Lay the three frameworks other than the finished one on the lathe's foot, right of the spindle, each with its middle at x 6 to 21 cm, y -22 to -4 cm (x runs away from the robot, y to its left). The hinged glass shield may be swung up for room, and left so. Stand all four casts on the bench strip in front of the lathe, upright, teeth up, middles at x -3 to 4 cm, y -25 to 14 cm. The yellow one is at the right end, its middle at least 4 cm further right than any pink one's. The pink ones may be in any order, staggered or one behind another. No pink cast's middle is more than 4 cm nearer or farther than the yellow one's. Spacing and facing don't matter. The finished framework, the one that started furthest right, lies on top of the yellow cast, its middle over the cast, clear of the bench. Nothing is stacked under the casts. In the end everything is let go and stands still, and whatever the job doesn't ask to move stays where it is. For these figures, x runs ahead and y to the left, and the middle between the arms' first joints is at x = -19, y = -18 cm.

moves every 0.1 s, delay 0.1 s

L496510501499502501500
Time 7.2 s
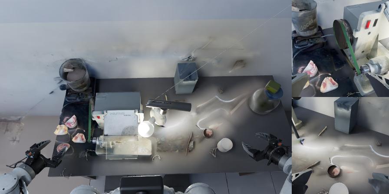C564 R622738314458560568586501552079e605717208 L401738307533558575592496462079e413732195

L491521502499504501500
L485537503498506501500
L480548504497508502500
L479553504496508502500e479486508
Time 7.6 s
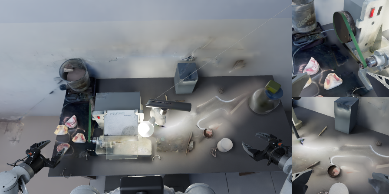C564 R622738314458560568586501552079e605717208 L396748308536559572590499455079e410731196

L479553504495508501500e477486512
L479554503495508501500
L478553504496508502500
L479552504496508502500
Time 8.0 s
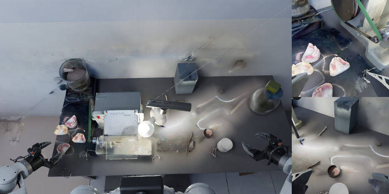C564 R622738314458560568586501552079e605717208 L387769310543564564583500445079e401727202

L479552504496509502500
L481545503497507502500e479494528
L484537503497505502500e483494525
L489527501497504501500
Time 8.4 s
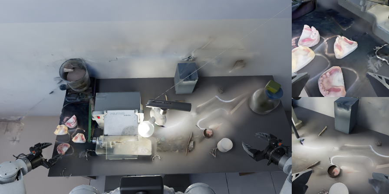C564 R622738314458560568586501552079e605717208 L379788312547568556576501435079e393726212

L492519502498503500500
L495510501
L498503501
hold
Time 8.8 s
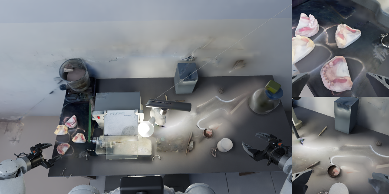C564 R622738314458560568586501552079e605717208 L376795312549569553574500432079e390725218

hold
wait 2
L503507503
L505514506
L507523509
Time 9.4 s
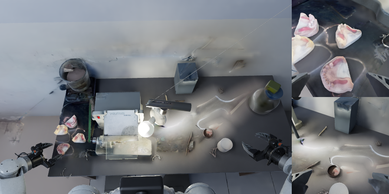C564 R622738314458560568586501552079e605717208 L377796313549569553574500432079e390726219

L508529512
L506527509
L504524505
L502517502
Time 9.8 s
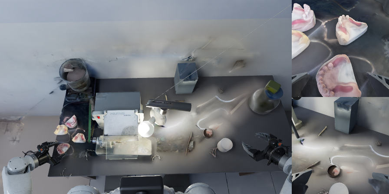C564 R622738314458560568586501552079e605717208 L379807317549569553573500432079e391730224

L502512501
L500506501500500501460
L500503500500500500460
L501501500500500500460
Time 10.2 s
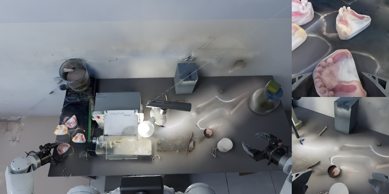C564 R622738314458560568586501552079e605717208 L379811317549570553574500432063e391732226

L501501500500499500460
L501501500500500500460
L501501499500500500460
hold
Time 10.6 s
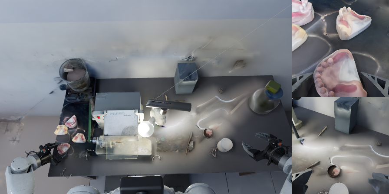C564 R622738314458560568586501552079e605717208 L379811318548569553574500432063e391731225

L499490498
L498480497
L494469494
L492464490
L511475485
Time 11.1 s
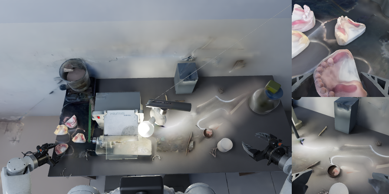C564 R622738314458560568586501552079e605717208 L378802315549570553574499433063e391728220

L532486482501501500490
L548495477
L551496479501502500490
L555497479501503499490
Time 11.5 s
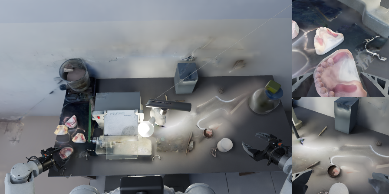C564 R622738314458560568586501552079e605717208 L392798307549569553573500432063e396726208

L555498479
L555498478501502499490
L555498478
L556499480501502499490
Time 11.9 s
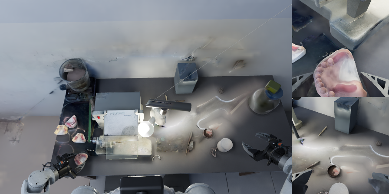C564 R622738314458560568586501552079e605717208 L414797299551568552572500430058e406725195

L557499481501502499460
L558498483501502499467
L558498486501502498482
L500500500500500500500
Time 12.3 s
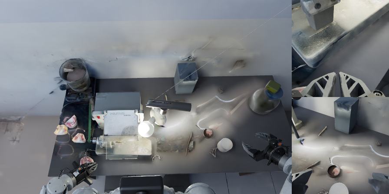C564 R622738314458560568586501552079e605717208 L437797293552567552570501429002e415723187

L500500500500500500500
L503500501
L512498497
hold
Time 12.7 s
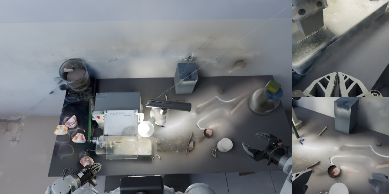C564 R622738314458560568586501552079e605717208 L440797292553567552570501428000e417722185

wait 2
L496500501500495500514
L493500501500490500508
L489499499499484500512
L486498499499479500507
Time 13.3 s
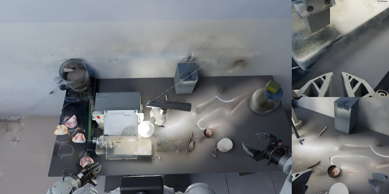C564 R622738314458560568586501552079e605717208 L438797292547567557577501436011e422722183

L485498499500477500515
L486498499500477499511
L487499498499477499516e546502491
L486498499499477499511e547504494
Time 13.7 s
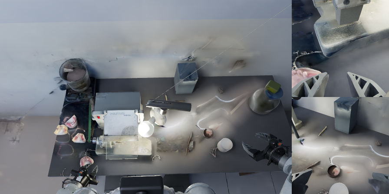C564 R622738314458560568586501552079e605717208 L430797292525568569594501465028e437720178

L486497501500477499516
L486497501500478500511
L487498500500478500516
L487498501500477499512
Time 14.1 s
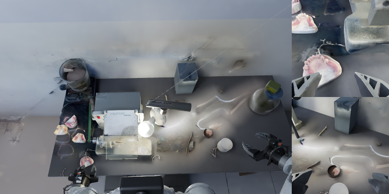C564 R622738314458560568586501552079e605717208 L422797291497569572600501503051e456721177

L490498501500481499513
L492497502501485500508
L494498502501489500507
L497499502500492499500
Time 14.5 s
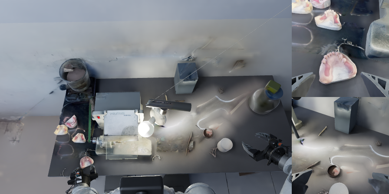C564 R622738314458560568586501552079e605717208 L418796290481569570597501525065e467723180

L499499502500496499500e494499498
L500499502e490498496
hold
hold
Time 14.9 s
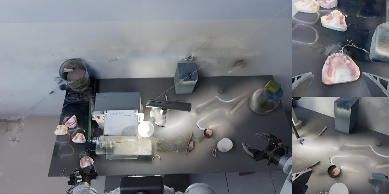C564 R622738314458560568586501552079e605717208 L417796290478569568595500530067e467723180

hold
L499503507502497500500
L497506513504494501500
L495510522507490501500
L493513527508487501500e499527516
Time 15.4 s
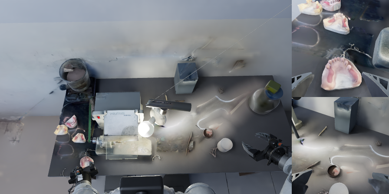C564 R622738314458560568586501552079e605717208 L416797294473566570593500536067e468726182

L496517521506491500500e488522510
L501519514503498499500
L500515505
L499509502
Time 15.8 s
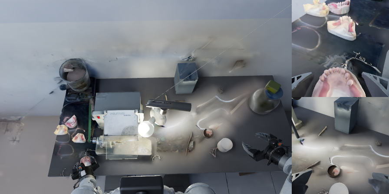C564 R622738314458560568586501552079e605717208 L414804301465561571589498546067e466734186

L499504501500500500460e486501497
L499502501500500500460e484500496
L502501501500500500460
L501501500500500500460
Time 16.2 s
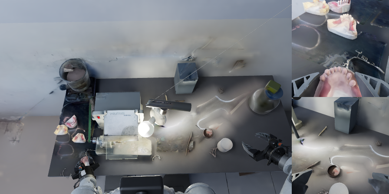C564 R622738314458560568586501552079e605717208 L413805301465561571589498546047e463735186

L501501500500500500460
L501501499499500500460
hold
hold
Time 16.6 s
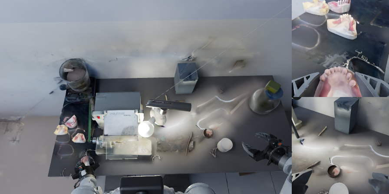C564 R622738314458560568586501552079e605717208 L414805301465561571589498546047e463735186

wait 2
L500494500
L500486500
L499483501
L499486502
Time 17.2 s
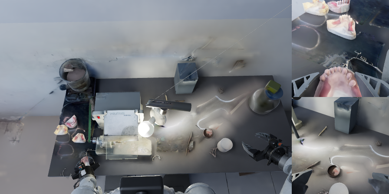C564 R622738314458560568586501552079e605717208 L414803301465562570589498546047e463734185

L498492501e493497496
L498495501e493498497
L499496502
L499496503
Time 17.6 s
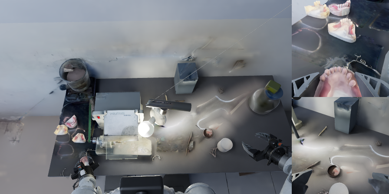C564 R622738314458560568586501552079e605717208 L414801300465562570589498546047e462733184

L499497502
L499497502
L499497502
L499498501
hold
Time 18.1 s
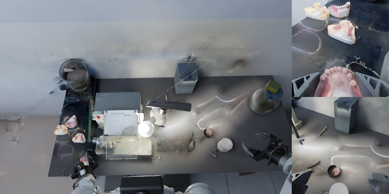C564 R622738314458560568586501552079e605717208 L414800301465562570589498546047e462733184

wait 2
L502494499501501500490
L505488498500503500490
L523491489499512500490
L540496482499521500490
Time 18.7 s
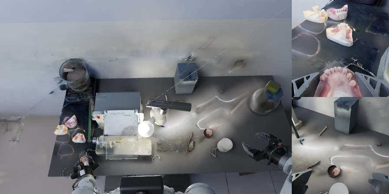C564 R622738314458560568586501552079e605717208 L416797301468561573591498542047e460729182

L547503477497524500490
L547502479497524501490
L548500485498524501490
L549500489498524500490
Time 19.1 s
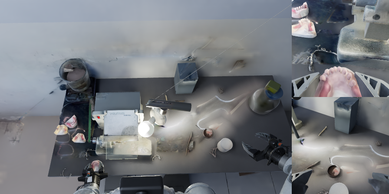C564 R622738314458560568586501552079e605717208 L435796294493562578600500509047e451717175

L550499495498524500490
L550498499498524500490e478504503
L551497503499524500490e479513507
L550496507499523500490
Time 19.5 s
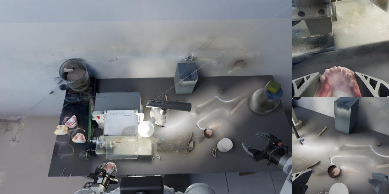C564 R622738314458560568586501552079e605717208 L455796292520565574596500473047e440715175

L547499508499522500490
L542502509499520500490
L527511507498511501490
L513516507498504502490
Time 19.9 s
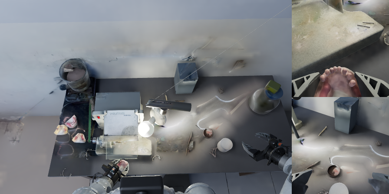C564 R622738314458560568586501552079e605717208 L473797295540567563585500447047e430725181

L506516504498501502490
L504512504498501501490
L502507501
L501502501
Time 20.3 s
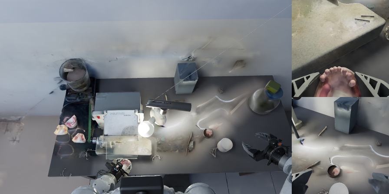C564 R622738314458560568586501552079e605717208 L475802297540569560583500445047e429731185

hold
hold
L501502498
L501502498
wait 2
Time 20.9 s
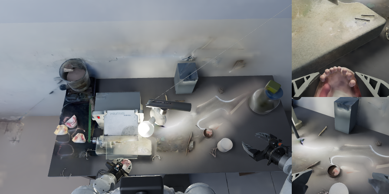C564 R622738314458560568586501552079e605717208 L475803297540569560583500445047e429732186

hold
L500506500
L500512500
L500510500
L500506501
L499502502501499500514
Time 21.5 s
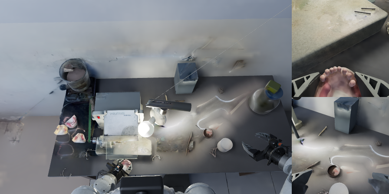C564 R622738314458560568586501552079e605717208 L476806297540570560583500444047e430733186

L499501501501499500513
L499501500500500500510
hold
hold
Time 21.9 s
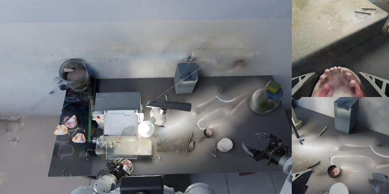C564 R622738314458560568586501552079e605717208 L476806297540569560583500444058e430732186

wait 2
L497488498
L496476495502500499500
L483474492505500497500
L468480489506500496500
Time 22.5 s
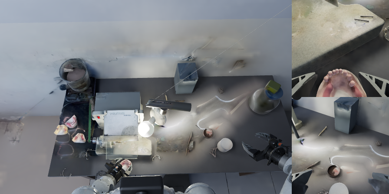C564 R622738314458560568586501552079e605717208 L474800296541567562583500445058e428729184

L449492494503501499500
L439499500499502502500
L433501505499502504500
L434501506499502503500
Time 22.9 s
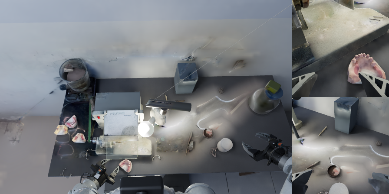C564 R622738314458560568586501552079e605717208 L455796294545563563582499443058e422720182

L435502508499502502500e485505511
L436501511500502503500e484509514
L437500517500501503500
L440500520499502502500
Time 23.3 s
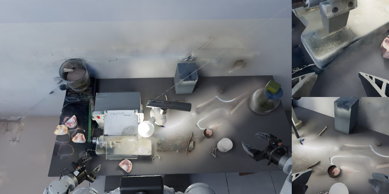C564 R622738314458560568586501552079e605717208 L430797297546565560580499440058e414721187

L443500526500502502506
L445500530500501502506
L448500535499502501507
L449500539499502501505
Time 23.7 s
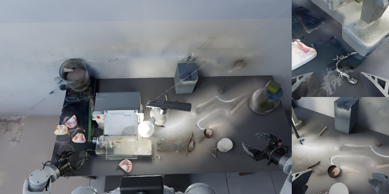C564 R622738314458560568586501552079e605717208 L407797307547567558578500437064e402724200

L451500541500502501506
L452501540500502501505
L451502540499502502507
L451502540499501501505
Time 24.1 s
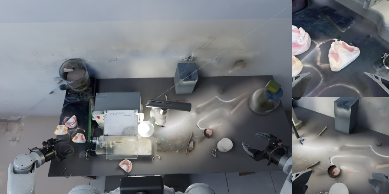C564 R622738314458560568586501552079e605717208 L387797323548568556575500434072e390725220

L458501534499501501505
L465501529
L475500522499501501500
L483499518
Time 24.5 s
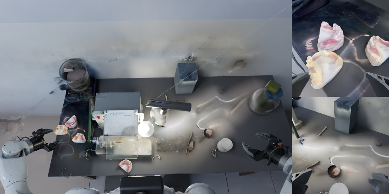C564 R622738314458560568586501552079e605717208 L370798335548570553574500433078e385726241

L493499510
L499500504
L501502500
L502502499
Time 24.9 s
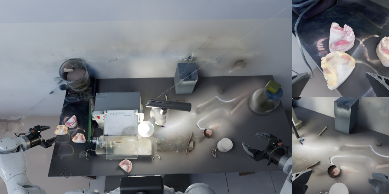C564 R622738314458560568586501552079e605717208 L367797339548570553574500433078e386726248

L502502499
L502501499
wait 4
L505505505
L509510509
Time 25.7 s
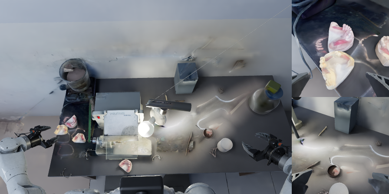C564 R622738314458560568586501552079e605717208 L368798339548570553574500432078e386727248

L514516515
L516520518
L513521514
L506521508
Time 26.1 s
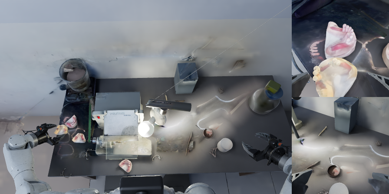C564 R622738314458560568586501552079e605717208 L373805344548570553574500432078e389731253

L501515504
L500510502
L498505501501500500460
L499502500500500500460
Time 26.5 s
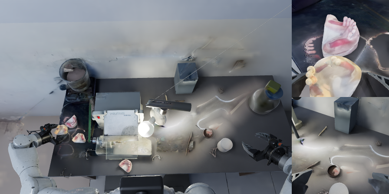C564 R622738314458560568586501552079e605717208 L374810346549569553574500432074e392733257

L499501500500500500460
L500501500500500500460
L500501500500499500460
hold
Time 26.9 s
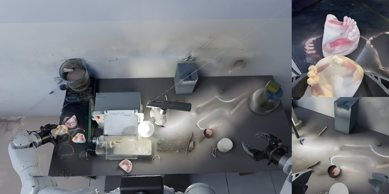C564 R622738314458560568586501552079e605717208 L374811346549569553574500432070e392733258

hold
hold
hold
L495492494
L490484490
